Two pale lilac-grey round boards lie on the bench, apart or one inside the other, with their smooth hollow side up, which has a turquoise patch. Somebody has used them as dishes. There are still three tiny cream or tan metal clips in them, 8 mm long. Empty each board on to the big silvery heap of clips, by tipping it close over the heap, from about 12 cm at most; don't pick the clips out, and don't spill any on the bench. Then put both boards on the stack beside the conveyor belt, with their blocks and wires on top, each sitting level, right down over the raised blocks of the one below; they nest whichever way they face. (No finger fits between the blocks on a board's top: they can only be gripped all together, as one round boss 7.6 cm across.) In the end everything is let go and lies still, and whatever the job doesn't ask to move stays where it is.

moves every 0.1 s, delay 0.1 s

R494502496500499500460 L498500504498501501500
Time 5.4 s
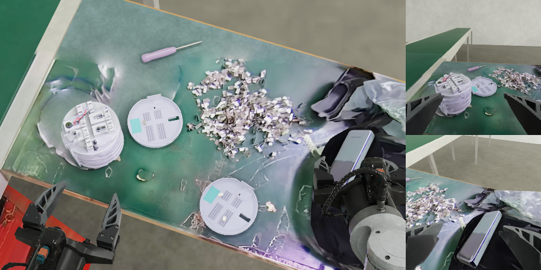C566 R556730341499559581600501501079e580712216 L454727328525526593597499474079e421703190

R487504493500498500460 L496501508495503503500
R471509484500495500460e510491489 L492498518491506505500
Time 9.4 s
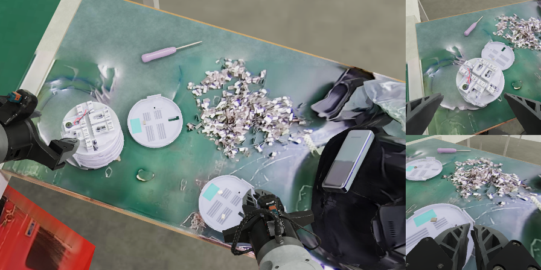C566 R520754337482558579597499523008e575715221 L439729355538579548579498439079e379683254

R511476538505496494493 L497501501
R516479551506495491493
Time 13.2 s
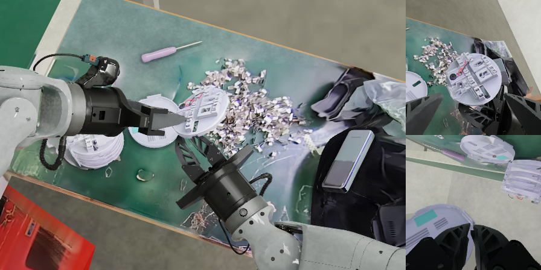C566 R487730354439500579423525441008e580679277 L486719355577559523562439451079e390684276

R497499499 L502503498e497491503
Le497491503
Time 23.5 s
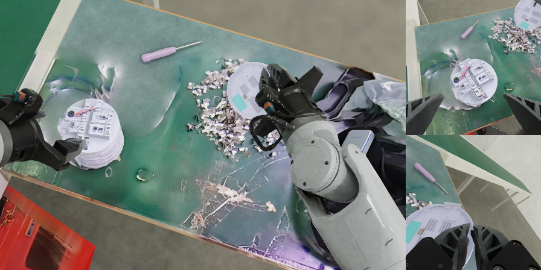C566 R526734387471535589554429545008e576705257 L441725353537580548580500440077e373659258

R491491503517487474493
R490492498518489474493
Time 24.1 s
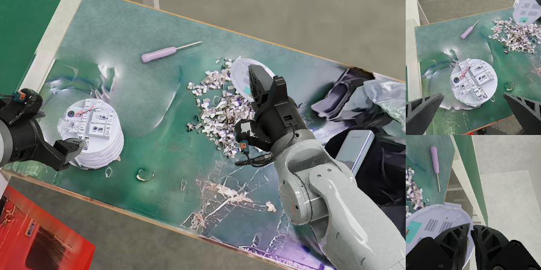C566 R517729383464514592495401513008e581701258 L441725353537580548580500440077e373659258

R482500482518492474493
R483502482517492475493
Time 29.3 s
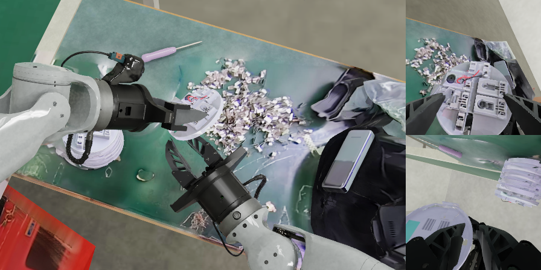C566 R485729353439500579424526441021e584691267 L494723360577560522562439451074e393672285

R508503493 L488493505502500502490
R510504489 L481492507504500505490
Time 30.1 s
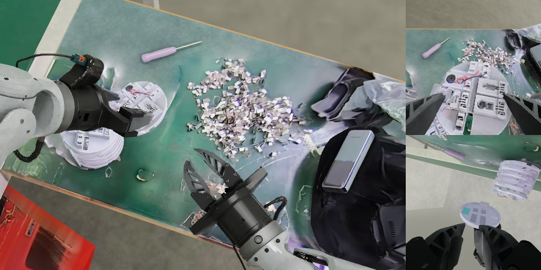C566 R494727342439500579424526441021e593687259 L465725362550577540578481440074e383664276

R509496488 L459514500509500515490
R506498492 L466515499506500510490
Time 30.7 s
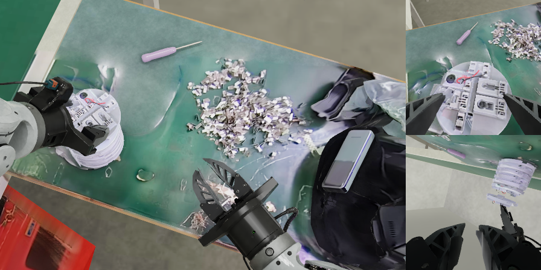C566 R496725338439500579424526441021e596685256 L449734362537580548579500439074e378663269

L496512500
L497511500
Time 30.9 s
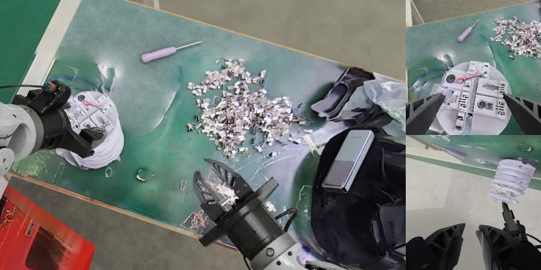C566 R496726338439500579424526441021e596685256 L448736362537580548580500439074e378663269

L499508499
L500506499
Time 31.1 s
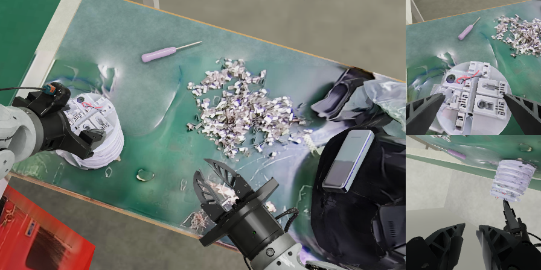C566 R496726338439500579424526441021e596685256 L448737362537580548579500439074e379664269

L500504500
L499502500
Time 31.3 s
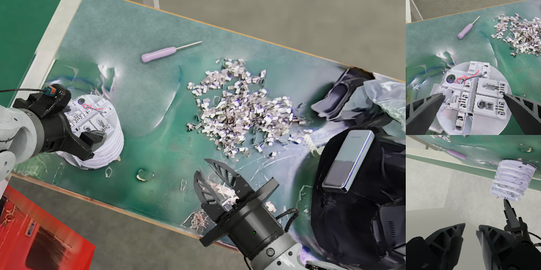C566 R497726338439500579424526441021e596685256 L448738362537580548579500439074e379664269

hold
hold
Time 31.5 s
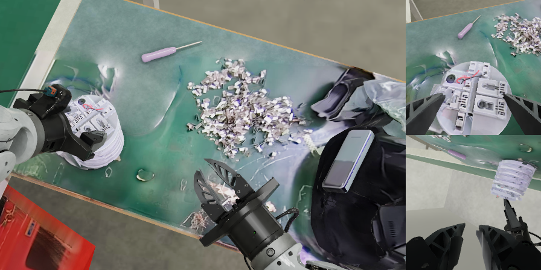C566 R497726338439500579424526441021e596685256 L448738362537580548579500439074e379664269

hold
L499501500500500500514
hold
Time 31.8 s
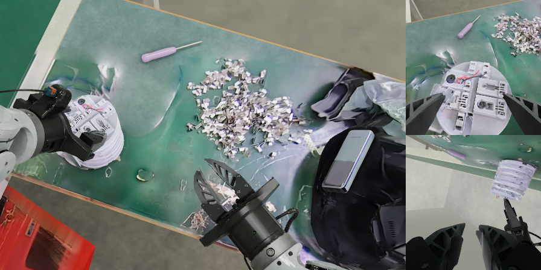C566 R497726338439500579424526441021e596685256 L448738362537580548579500439074e379664269

L499499499
L497497497
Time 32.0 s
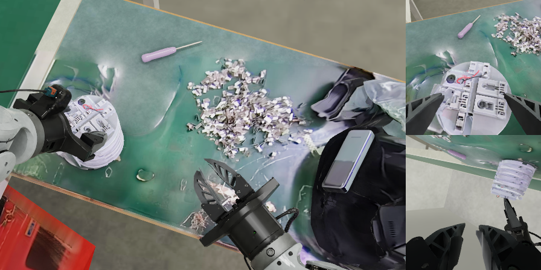C566 R497726338439500579424526441021e596685256 L448738362537580548579500439077e378664269

L495492494
L493488491
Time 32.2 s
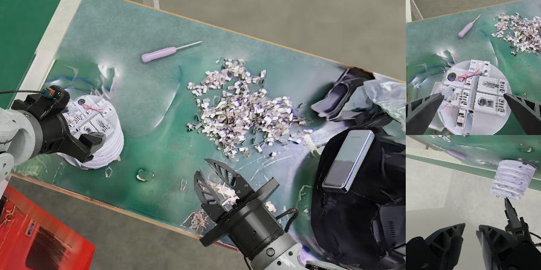C566 R497726338439500579424526441021e596685256 L447737361536580548579500439077e378663268

L492479490
L491473488
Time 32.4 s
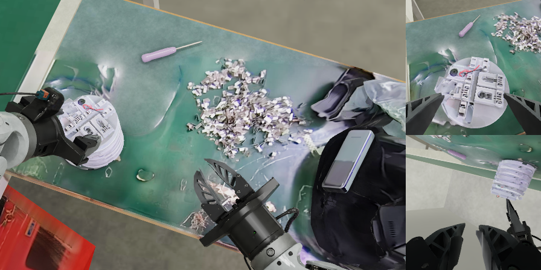C566 R497726338439500579424526441021e596685256 L445734358536580547579500439077e376661265

L492469489
L492469489
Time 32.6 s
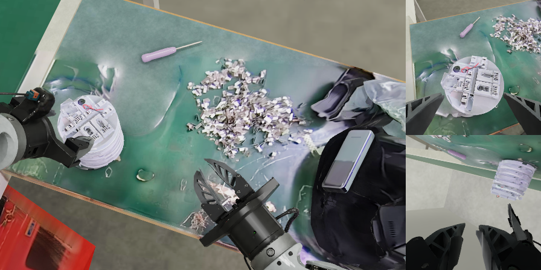C566 R497726338439500579424526441021e596685256 L443728355536580547580500439077e374659261

L495477493
L497484496
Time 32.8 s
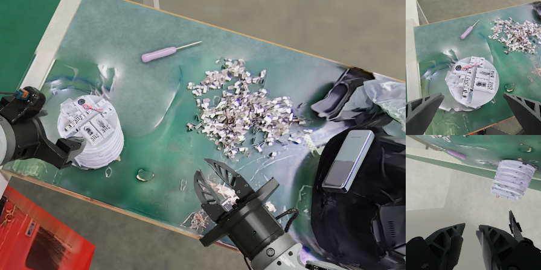C566 R497726338439500579424526441021e596685256 L441723354536580548580500439077e373658258

L499492497
L500496500
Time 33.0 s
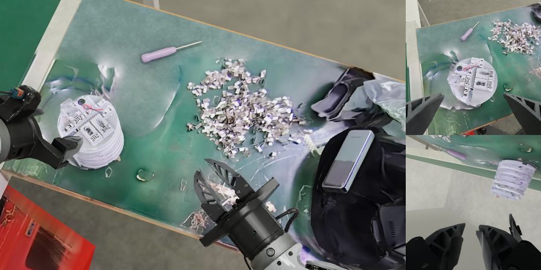C566 R497726338439500579424526441021e596685256 L441722353536580548579500439077e373657257

hold
hold
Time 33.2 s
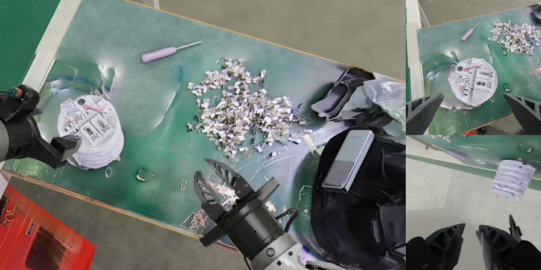C566 R497726338439500579424526441021e596685256 L441722353536580548579500439077e373657257

hold
hold
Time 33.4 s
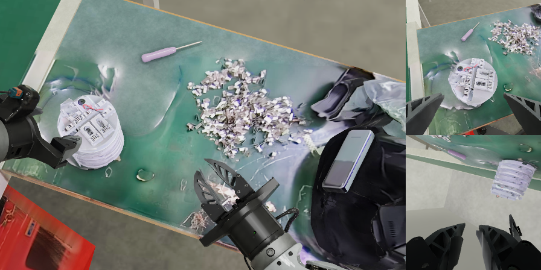C566 R497726338439500579424526441021e596685256 L441722353536580548579500439077e373657257

hold
hold
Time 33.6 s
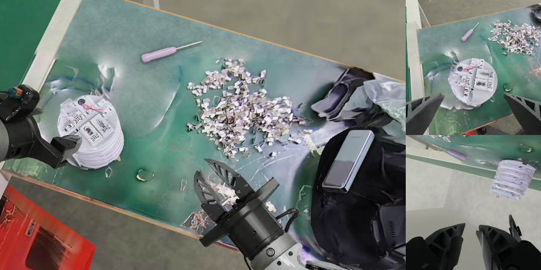C566 R497726338439500579424526441021e596685256 L441721353537580548579500439077e373657257

hold
hold
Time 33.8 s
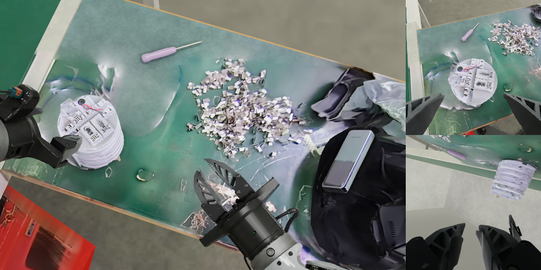C566 R497726338439500579424526441021e596685256 L441721353537580548579500439077e373657257

hold
hold
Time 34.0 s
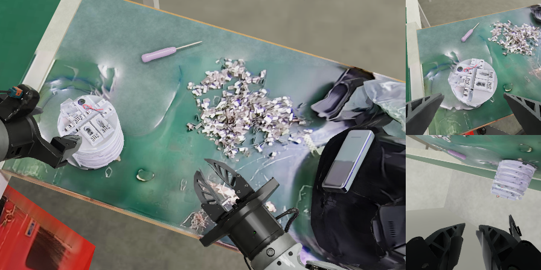C566 R497726338439500579424526441021e596685256 L441721353537580548579500439077e373657257

hold
hold
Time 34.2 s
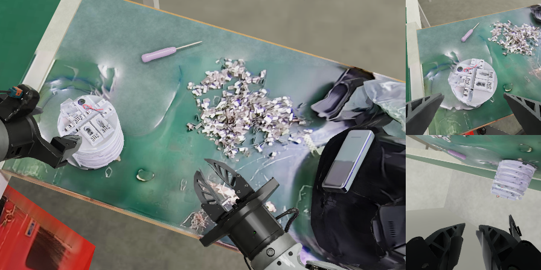C566 R497726338439500579424526441021e596685256 L441721353537580548579500439077e373657257

done
